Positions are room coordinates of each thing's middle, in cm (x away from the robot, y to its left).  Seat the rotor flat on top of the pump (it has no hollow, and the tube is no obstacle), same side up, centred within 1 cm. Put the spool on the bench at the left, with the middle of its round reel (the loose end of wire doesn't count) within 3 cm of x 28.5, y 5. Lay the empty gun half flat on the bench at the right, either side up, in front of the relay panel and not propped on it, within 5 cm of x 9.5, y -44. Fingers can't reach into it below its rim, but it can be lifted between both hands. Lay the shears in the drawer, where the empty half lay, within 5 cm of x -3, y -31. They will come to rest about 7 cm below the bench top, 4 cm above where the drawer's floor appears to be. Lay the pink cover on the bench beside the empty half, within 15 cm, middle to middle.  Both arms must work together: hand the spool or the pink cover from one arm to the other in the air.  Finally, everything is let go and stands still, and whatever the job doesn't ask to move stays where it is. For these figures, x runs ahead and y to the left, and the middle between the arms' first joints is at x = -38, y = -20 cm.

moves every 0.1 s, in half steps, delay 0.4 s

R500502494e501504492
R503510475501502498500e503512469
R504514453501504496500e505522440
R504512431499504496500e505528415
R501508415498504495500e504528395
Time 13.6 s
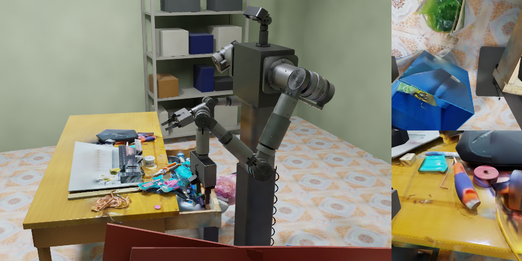C520 R453693792412537469468501595080e592668850 L506691587500600499463501593080e562668600

R499498404499506496500e501526381
R498486399499508497500e496520375
R496472401497508497500e494510376
R494464406495506496500e490504386
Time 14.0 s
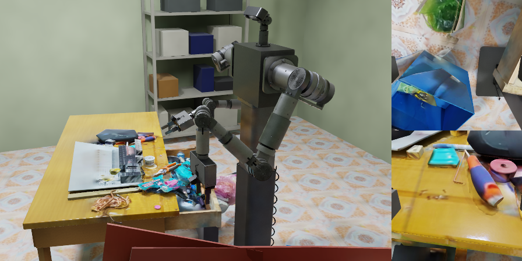C520 R453697783413540472470500595080e592672838 L506691587500600499463501593080e562668600

R493458421496506501500e491498401
R494464440496504501500e495494426
R497476461e496496454
R500488483e499498478
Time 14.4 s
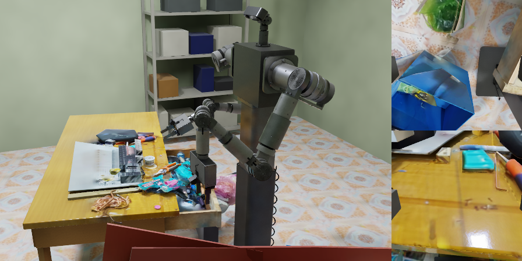C520 R453695764413544478475499597080e591676815 L506691587500600499463501593080e562668600

R500496494
hold
hold
hold
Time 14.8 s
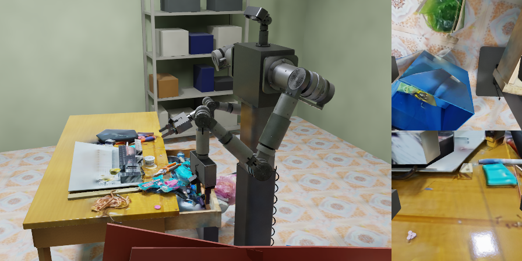C520 R452689754413544479477501597080e590675802 L506691587500600499463501593080e562668600

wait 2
R500502487499500497500e497500490
R502512458496498494500e482508485
R505522423495496490500e462516482
R505526398496496488500e442524477
R504522384496496488500e427528472
R503514386500498489500e417526470
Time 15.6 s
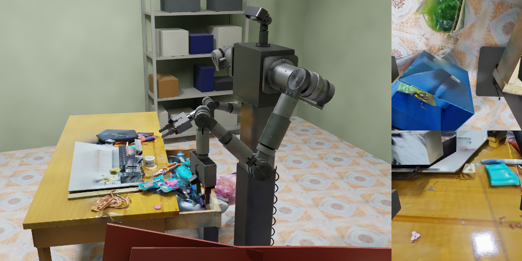C520 R452690751413545478477502597080e588676800 L506691587500600499463501593080e562668600

R498504399504502495500e412524468
R491492418508506503500e413518471
R488484440507510509500e418514473
R484476456507510511500e429508479
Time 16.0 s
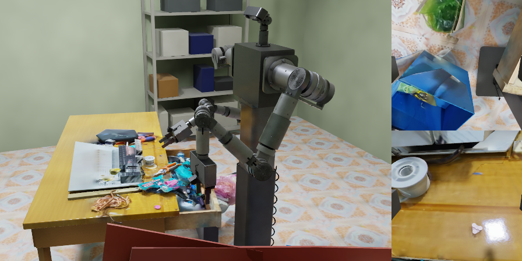C520 R454697731419553476477507597080e577680796 L506691587500600499463501593080e562668600

R485476471505508510500e441504481
R486480484501506509500e465502490
R495492492e487500495
R499498496
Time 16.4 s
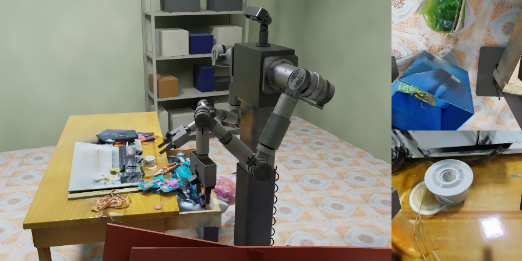C520 R453697717417554485484502599080e561684790 L506691587500600499463501593080e562668600

hold
hold
hold
R494510498
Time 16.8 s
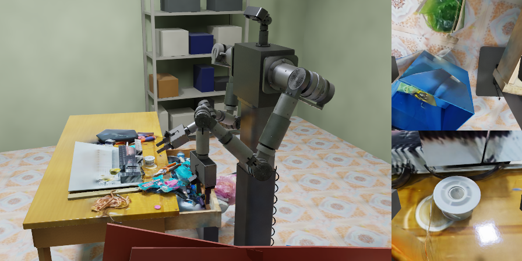C520 R450694714414550489487500599080e553684788 L506691587500600499463501593080e562668600

R488520498500502500500
R484522496e461506507
R489514496e455506511
R485512499501502503500
R486520497
R487524495503502499500e467502503
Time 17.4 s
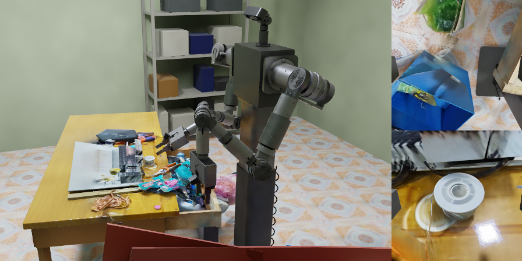C520 R450697713414550489488501599080e552684788 L506691587500600499463501593080e562668600

R488518498e462502505
R484512498
R487516500
R489518500
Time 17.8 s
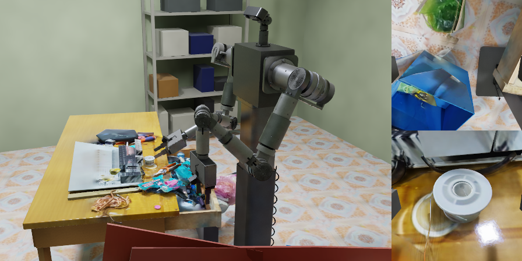C520 R447701712414550491490501599080e546685789 L506691587500600499463501593080e562668600

R490520498e471502511
R494512500500502500460e474502508
R493498502499500502460
R498498499499500502460
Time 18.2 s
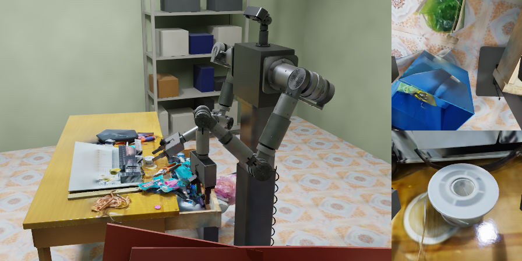C520 R445705712414550492490500600080e541685790 L506691587500600499463501593080e562668600

R500500500500500500460
R501500498500500500460
R500500500500500500460
R501484498
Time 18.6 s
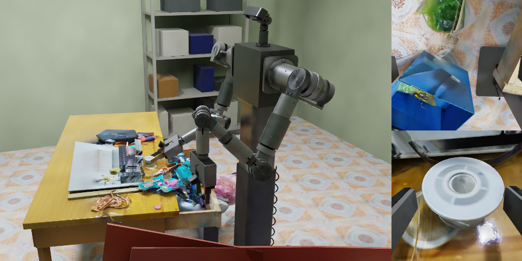C520 R443707712414550492491500600057e538686791 L506691587500600499463501593080e562668600

R500468500
R516454478500494500490
R533448457500490500490
R545446442497486501490e484492479
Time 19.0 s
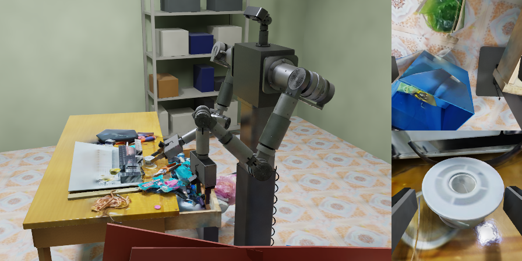C520 R443706712414550492491500600057e538685791 L506691587500600499463501593080e562668600

R551444436497484501490e478492477
R547442434499484502490
R551442431500482500490
R548448437500484500490
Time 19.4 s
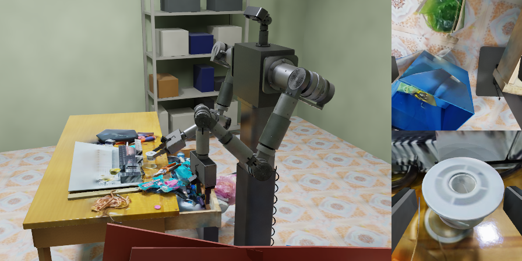C520 R448698707415551488486500599057e538684787 L506691587500600499463501593080e562668600

R544450444497486501490e477484468
R532464458498490499490e465488479
R517472472499494502490
R507484486
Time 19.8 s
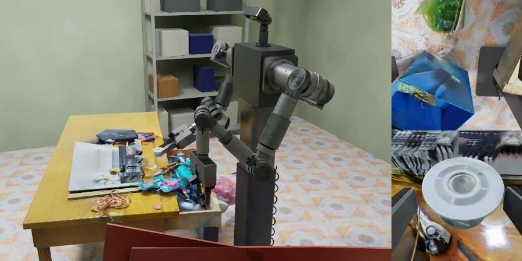C520 R458687693417551478474499596057e536682782 L506691587500600499463501593080e562668600

R504496495
hold
hold
L487498512502502501500e493496502
